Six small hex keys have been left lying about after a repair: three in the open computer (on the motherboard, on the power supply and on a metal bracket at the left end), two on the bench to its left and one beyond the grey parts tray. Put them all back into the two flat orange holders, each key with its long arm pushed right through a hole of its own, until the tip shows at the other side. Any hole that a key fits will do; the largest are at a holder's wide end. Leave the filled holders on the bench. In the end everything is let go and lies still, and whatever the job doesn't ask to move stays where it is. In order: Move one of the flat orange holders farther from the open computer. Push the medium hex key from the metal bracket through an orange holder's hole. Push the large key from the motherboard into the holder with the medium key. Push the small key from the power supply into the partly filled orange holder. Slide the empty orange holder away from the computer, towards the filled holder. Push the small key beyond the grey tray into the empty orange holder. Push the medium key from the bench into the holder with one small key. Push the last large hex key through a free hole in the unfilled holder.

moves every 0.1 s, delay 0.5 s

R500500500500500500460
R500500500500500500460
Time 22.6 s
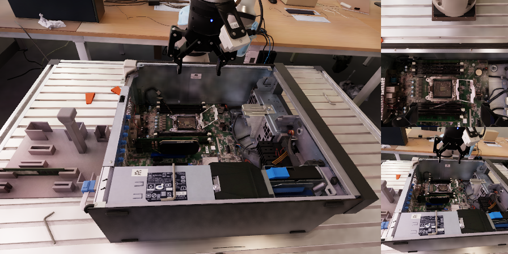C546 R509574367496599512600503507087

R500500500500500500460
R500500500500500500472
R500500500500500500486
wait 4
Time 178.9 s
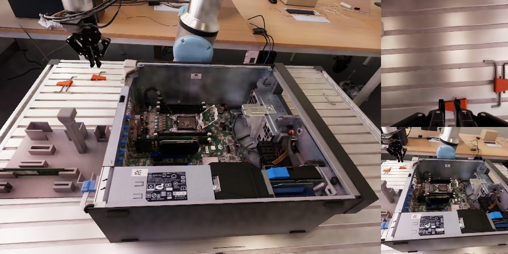C546 R426601417500600502400500500015

R514463462499505500500
R514463461499505501500
R514463462499505500500
R509476475500526500500
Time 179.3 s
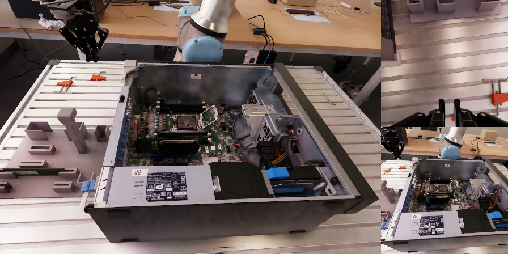C546 R431586402500600501400500507015

R504489489500546500500
R501500500500563500500
R500500500500562501500
R500500500500562500500
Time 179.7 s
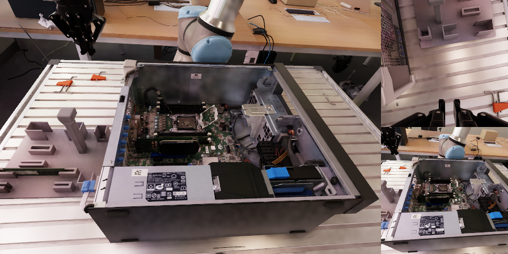C546 R436573388500600500401500513015

R500501500500562500500
R500501500500563500500
R500500500500563500500
R500500500500563500500
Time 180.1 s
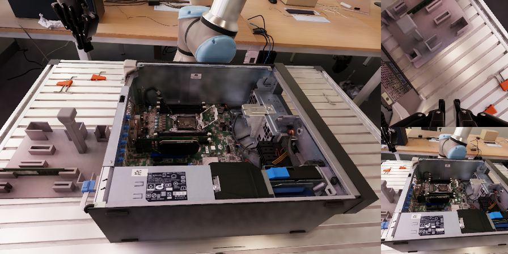C546 R437570385500600500422500563015

R500500500500562500500
R500500500500562500500
R500500500500562500500
R500500500500540500500
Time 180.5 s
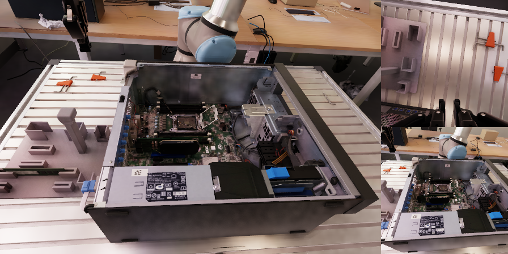C546 R437570385500600500490500599015

R499499500500518500500
R499499500
R500500500
R500500500
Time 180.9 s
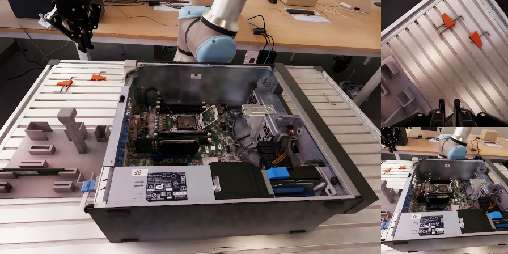C546 R437570385500600500563500578015

hold
R502500497
R507500489
R516499477
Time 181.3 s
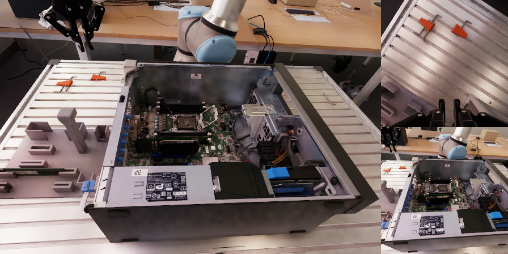C546 R437570385500600500580499560015

R525498465500501501500
R536498456500502501500
R546498450
R556498447500502500500
R564498447500503500500
R573498449500503500500
R580498453499503500500
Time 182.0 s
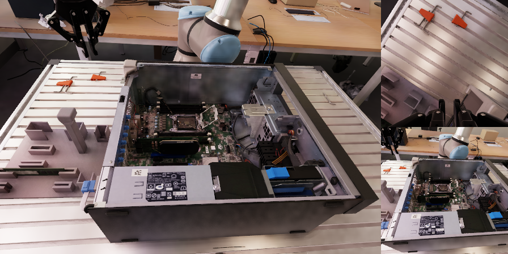C546 R443570376500600500581500559015

R585498459
R587498466500503500500
R585498474
R580499482500503500500
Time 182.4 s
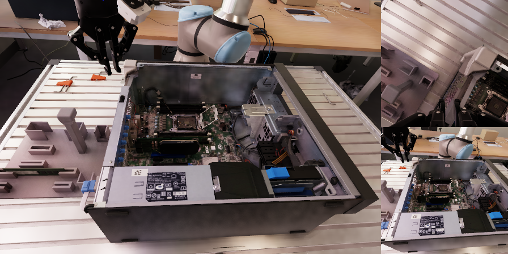C546 R464569358500600501583500556015

R571499489
R560499494
R546499497500501500500
R529500499
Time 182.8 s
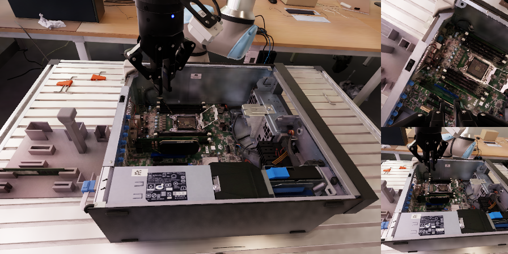C546 R494569343500600500584500554015

R513500499
R504500500
hold
hold
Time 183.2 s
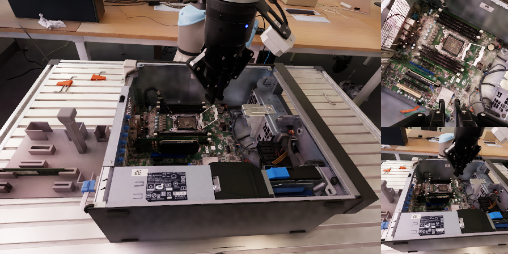C546 R518569339500600500586500552015

hold
hold
R504499500
R515499500
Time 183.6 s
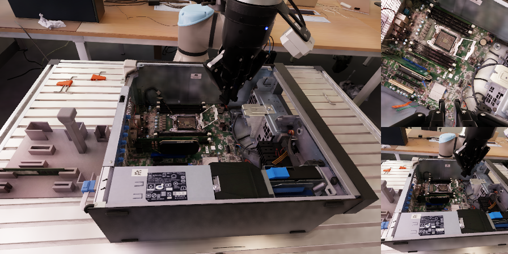C546 R523569339500600500586500551015

R532499501500501500500
R550500504
R565500508500502500500
R577500514500502500500
R586499522500503500500
R592499531
R595499541500503500500
R595500550
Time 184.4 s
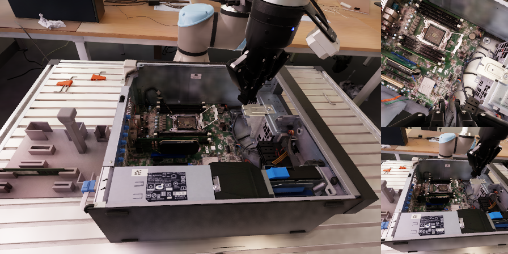C546 R536568340500600500587500550015

R591500558500503500500
R585500564500503500500
R576500567500503500500
R566501567
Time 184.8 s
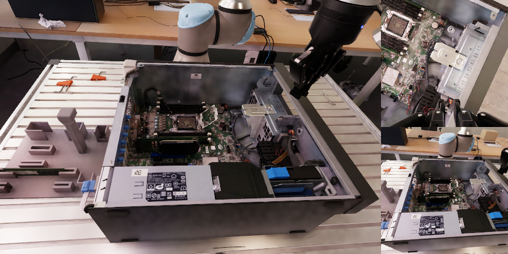C546 R567568348500600500588500548015

R554501563500502500500
R542501555
R530500543
R518500527
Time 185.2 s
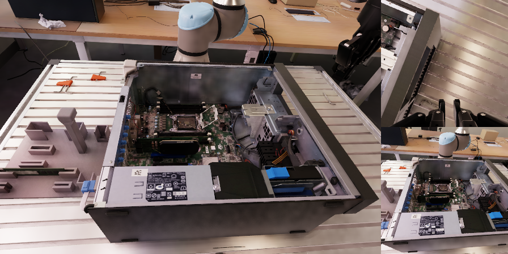C546 R599568369500600500590500544015

R508500512
R502500502
hold
hold
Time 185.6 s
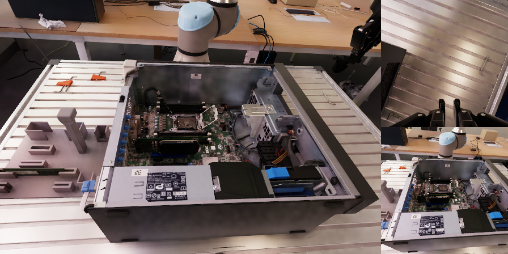C546 R618568391500600500591500542015

hold
R504505499500502500500
R513521500500506500500
R525543502500512500500
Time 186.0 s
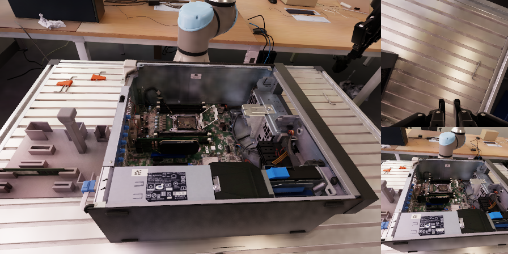C546 R621568396500600500591500542015

R533564507500517500500
R536577511500520500500
R534581516500521500500
R528577519500519501500
R519564519501516501500
R511543514501510501500
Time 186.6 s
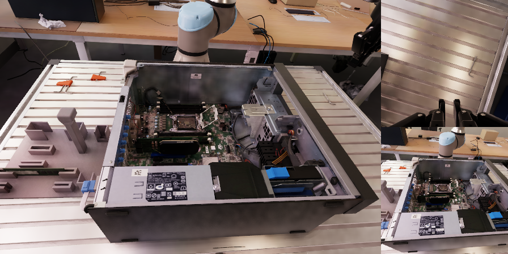C546 R627578396500600500594500533015

R504520507500505500500
R501506503
hold
hold
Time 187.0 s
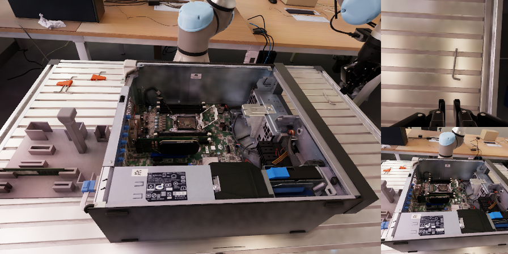C546 R639605401500600500600500509015

hold
R498508510500501500500
R497521526500503500500
R496527533500504500500
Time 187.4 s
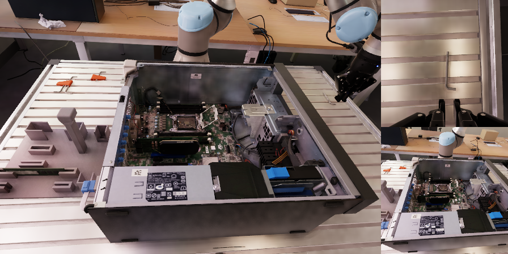C546 R641613403500600500600500503015

R497518523
R499506508
hold
hold
hold
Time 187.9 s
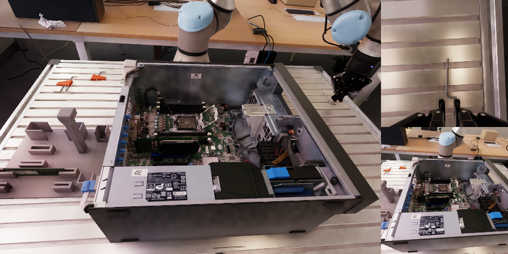C546 R641617408500600500600500501015

hold
R500501500
R500502499
R500503499
R500503499
R500503499
R499502500
hold
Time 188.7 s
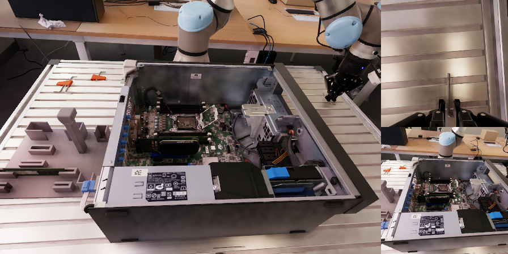C546 R640620412500600500600500499015

hold
hold
hold
R500500499
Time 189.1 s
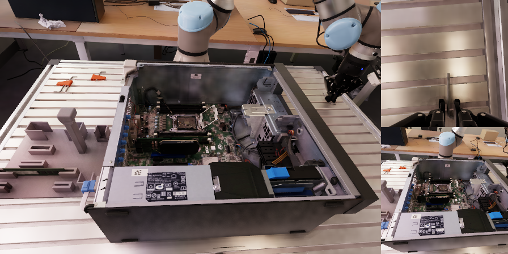C546 R640621412500600500600500499015

R500501499
hold
hold
hold
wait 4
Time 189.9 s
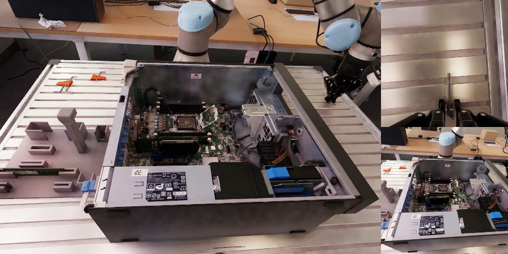C546 R640621412500600500600500499015

hold
hold
hold
R500501500
hold
hold
hold
hold
hold
R500501500
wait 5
R500499501
R500497501
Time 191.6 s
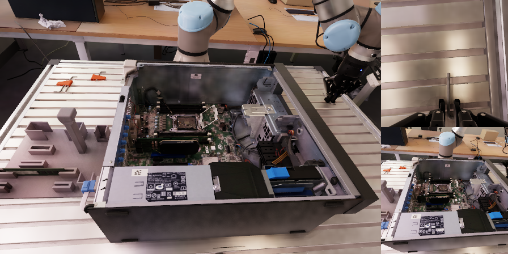C546 R640621412500600500600500499015

R500498501
R500499500
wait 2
R501500500500500500485
R501500500500500500485
R501500500500500500486
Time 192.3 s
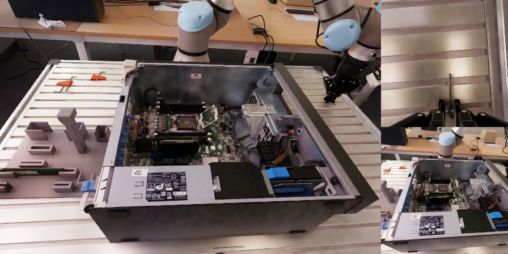C546 R640621412500600500600500499015

hold
hold
hold
hold
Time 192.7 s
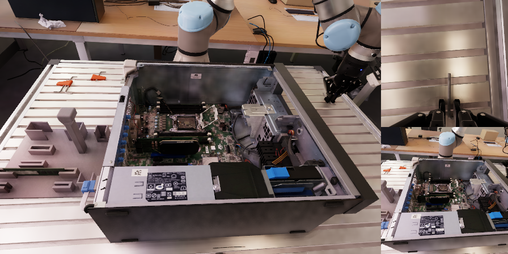C546 R640621412500600500600500499009

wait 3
R500494500
R500488500
R490475488500498500498
R481466476
R473460466500496500498
R473461468500497500498
R473462468500496500498
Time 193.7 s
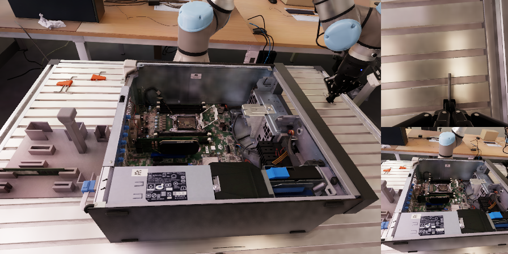C546 R640621412500600500600500499002

R473462468500497499498
R473462467500496500498
R474460467500496499498
R474460467500496500498
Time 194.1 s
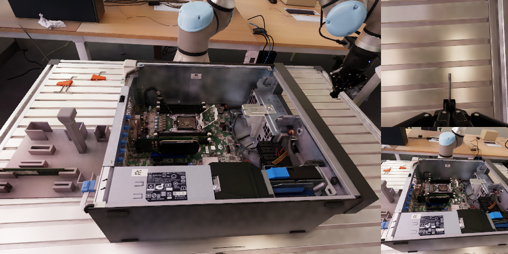C546 R634609404500600500600500502002

R473460467500497499498
R474461467500497500498
R473461467500497500498
R474461467500496500498
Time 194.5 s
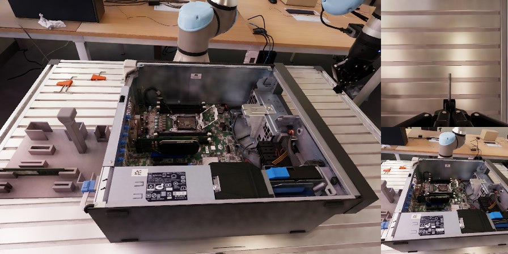C546 R624596393500600500600500507002

R473460467500496499498
R483474478
R492488490
hold
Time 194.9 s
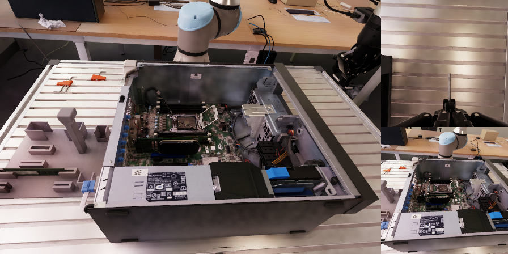C546 R614582381500600500599500511002

hold
R496500496
R484500485499501500498
R466499469499503500498
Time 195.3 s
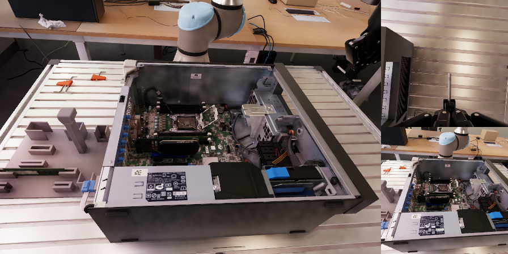C546 R606570371500600501599500515002

R446499454500504500498
R428498445500504500498
R412499444500504500498
R400499447500505500498
R391499453500506501498
R387499463500506501498
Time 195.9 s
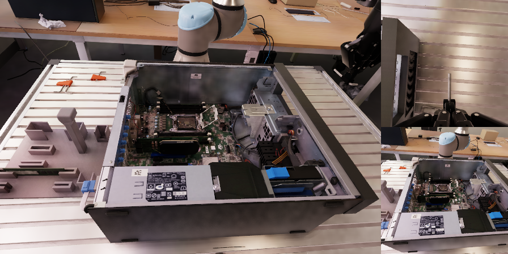C546 R599570364500600500599500513002

R389499475500505500498
R394499486500505500498
R406500495500504500498
R421500501500504500498
